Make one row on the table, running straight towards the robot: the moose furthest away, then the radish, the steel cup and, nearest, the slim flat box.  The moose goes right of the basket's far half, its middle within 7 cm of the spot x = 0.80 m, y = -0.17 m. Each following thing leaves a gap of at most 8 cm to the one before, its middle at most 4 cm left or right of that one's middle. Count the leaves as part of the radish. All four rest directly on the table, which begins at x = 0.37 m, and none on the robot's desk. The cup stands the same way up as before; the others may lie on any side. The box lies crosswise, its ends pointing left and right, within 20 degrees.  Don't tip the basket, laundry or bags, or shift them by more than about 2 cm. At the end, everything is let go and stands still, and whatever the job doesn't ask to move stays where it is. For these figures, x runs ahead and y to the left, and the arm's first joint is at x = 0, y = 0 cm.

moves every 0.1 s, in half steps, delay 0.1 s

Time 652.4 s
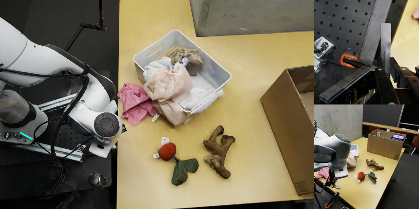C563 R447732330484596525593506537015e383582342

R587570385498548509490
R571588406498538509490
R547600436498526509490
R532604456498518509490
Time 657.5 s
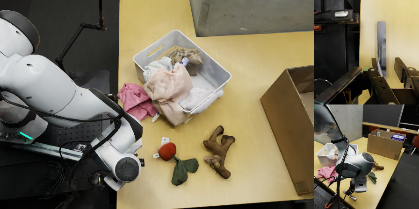C563 R461751308487596527599511510034e405597331

R413402439494488491528
R388412423492484487520
R379430418493482485533
R380444420492482484525
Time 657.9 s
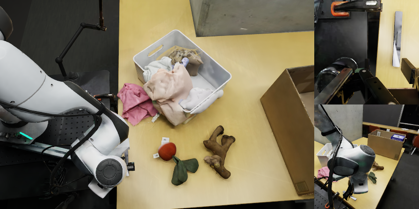C563 R451737299489597522599508514057e393588333

R405460433492482484524
R430472446492484484515
R457482464494488488510
R474490471493490490500
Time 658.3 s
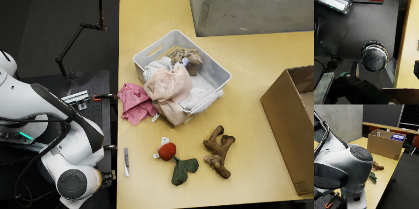C563 R436731289492598519598504520086e381582333

R488494479493492492500
R496498482495492494500
R502500484496494495500
R505500484496496495500
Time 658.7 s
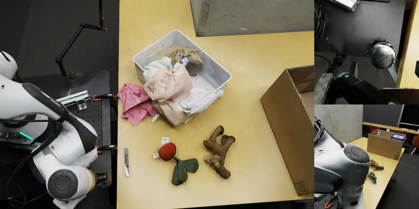C563 R433730288493598518597503522089e377581333

R505500484496496495500
R505500484496496495500
R502500487498496496500
R502502491
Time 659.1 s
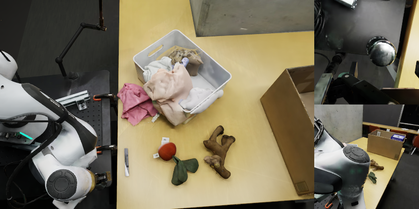C563 R433730286494598517597502523089e377581333

R502502497
R504502501
R505502504
R503502502
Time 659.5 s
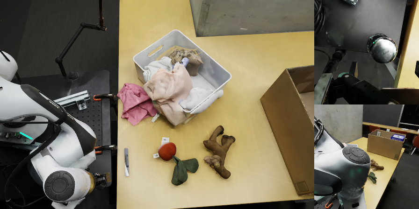C563 R433730285495599516597501525089e377581333

hold
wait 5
R500506510
R500510520
R499532524
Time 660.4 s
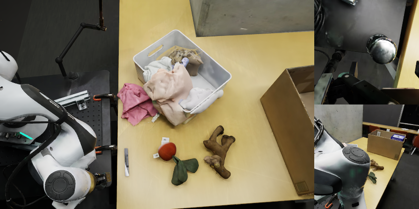C563 R433730286495598516597501525089e378581333

R498554526
R499570519
R499582512
R500574503
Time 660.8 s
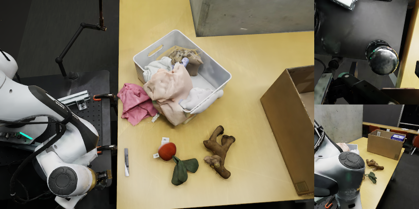C563 R433736289495599517597500524089e381582332

R501564498
R504548495
R508534493
R512520491
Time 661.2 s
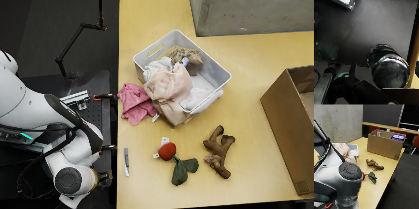C563 R431745291494598516597502524089e389586329

R512510491
R510504493500500497490
R509502494500500497490
R508500496501500498460
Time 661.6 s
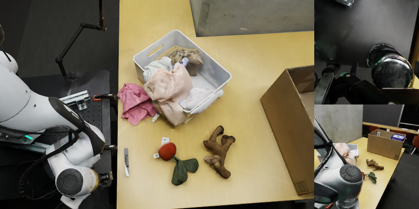C563 R432747290495599516597501524082e390587328

R507502498501500498460
R505502496501500498460
R503502500500500500460
R500502500502500501460
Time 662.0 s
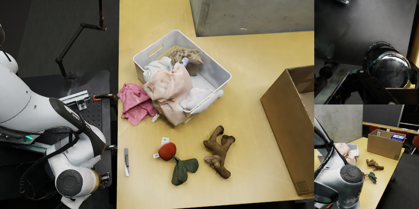C563 R433747290496599516597500524057e391588328

R499502502502500501460
R499490502502500501460
R499480502502500501460
R499460502
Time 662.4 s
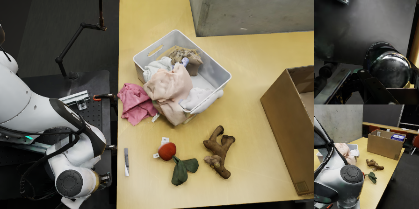C563 R433747289496599516597500524056e390588328

R498440503
R495432504
R494432505
R491446508
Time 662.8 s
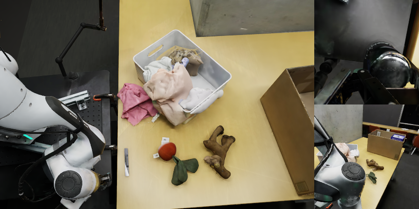C563 R434743288496599517597499524056e388586329

R489460512
R487474515
R484480515
R484482515
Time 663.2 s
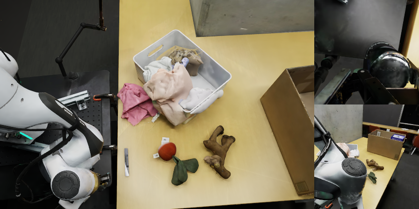C563 R435740288497599517597498524056e385584330

R482482514
R486482512
R491484508
R496490505
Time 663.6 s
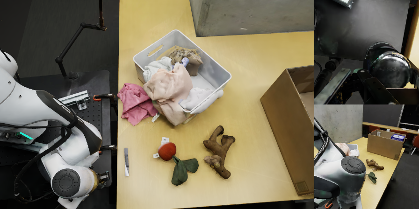C563 R433738289495598517597501524056e384584331

R499496502
hold
R501504498
R501504498
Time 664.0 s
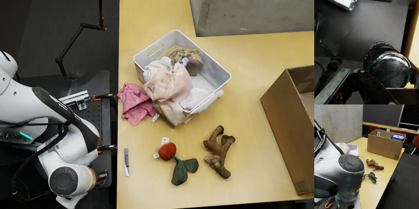C563 R433737290495598517597500524056e382583332

R502504497
R502504497
R502504497
R502504497
R502504497
R502504497
R513504502
R522502507
R550500519
R574498532
R608496549
R632496560
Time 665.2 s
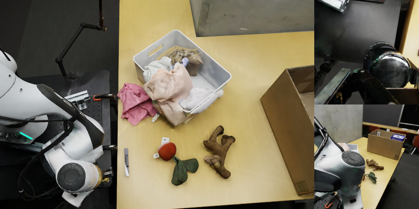C563 R439737293495599516597501524056e384583333

R649500567
R657506570
R647514566
R638522559
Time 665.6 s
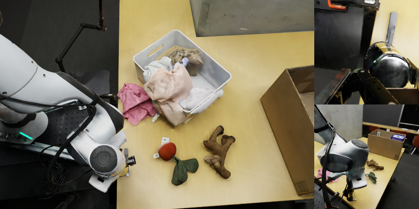C563 R459735303495599515597501525056e391586335

R610532546
R591540535
R561544522
R541546515506504499490
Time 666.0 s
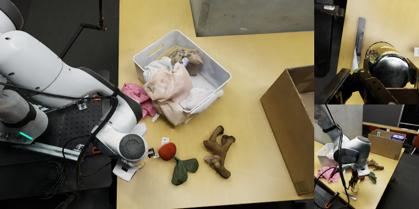C563 R474738310495599514597501526056e401591336

R525542511506504499490
R518536509504504498490
R517528507504504495490
R518522506504504495490
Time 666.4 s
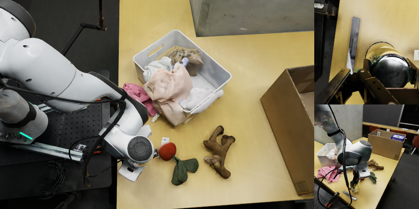C563 R476744310492599515597503525056e406595336

R518516506503504492490
R519512504503502492490
R518510506503502492490
R518510506503502492490
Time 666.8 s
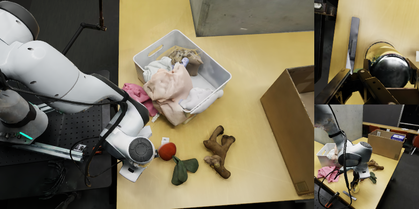C563 R476746311492598515597504525056e407597335

R516508505503502492490
R516508505503502492490
R516508505503502492526
R518508503503502492526
R513506502502500494526
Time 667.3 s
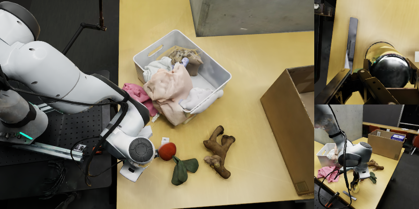C563 R477746311493598516597503524060e407597335

R507506500501500496519
R503504500501500498511
hold
hold
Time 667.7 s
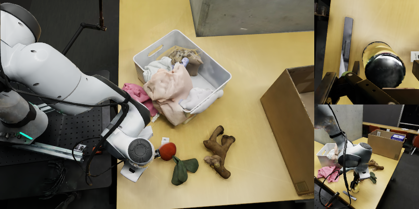C563 R478747311495598517597501524082e408597335

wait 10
R498486499
R498472499
R498434499
R494398501
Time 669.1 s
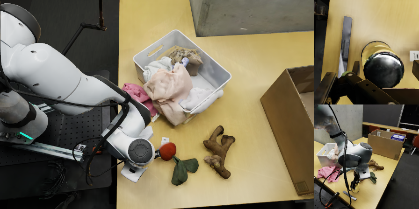C563 R479746311496599517597500524082e407597335

R482362501
R466340500
R450354501
R438378504496502505500
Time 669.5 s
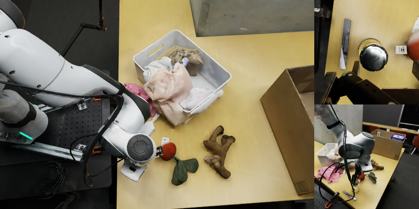C563 R481727310498598518597498525082e398590337

R435418504496502505500
R439446505497502508500
R449472505497500508500
R460486503497500508500
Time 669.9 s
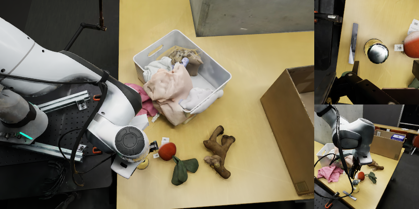C563 R477717310498598518597497524082e389584339

R468492504497500508500
R472494501497500508500
R474494501495500506500
R474492501495500506500
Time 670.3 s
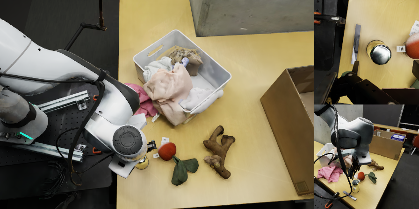C563 R475717310497598518597498524082e387584339

R479492502
R485492504
R492494501
R497496500
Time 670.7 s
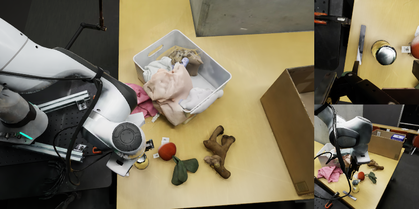C563 R472716311495599516597501525082e386583340

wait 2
R503504500
R503504500
R503504500
R503504500
R503504500
R503504500
R503504500
R503504500
R503502500
hold
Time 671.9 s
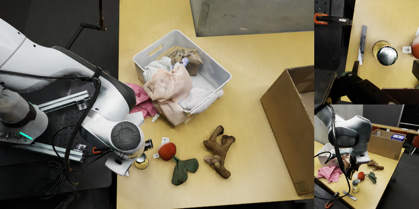C563 R472716311495599516597501524082e385582340

R504500498
R504500498
R504500498
R504500498
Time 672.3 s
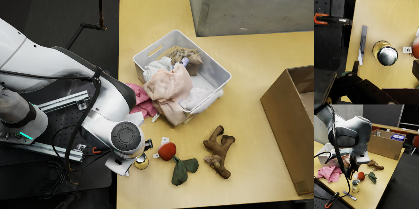C563 R472716311495599516597501524082e385583340

R504500498
R504500498
R504500498
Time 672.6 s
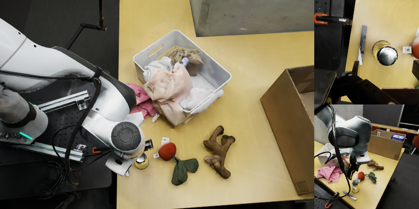C563 R472716311495599516597501524082e385583340

done
